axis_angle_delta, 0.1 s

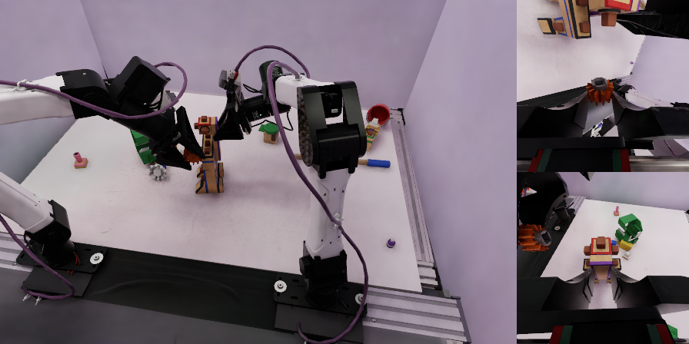R 311 -11 189, -21 94 -28, 97 22 1, 31. L 176 8 215, 36 -56 -75, 18 -75 64, 44. Camera -346 -219 727, 70 11 -71, 15 -99 0

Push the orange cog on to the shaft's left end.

right gripper: 2.0
left position: 2.2 -0.7 0.2; rotation: -0.69 -0.72 0.08 5.0; gripper: 3.3
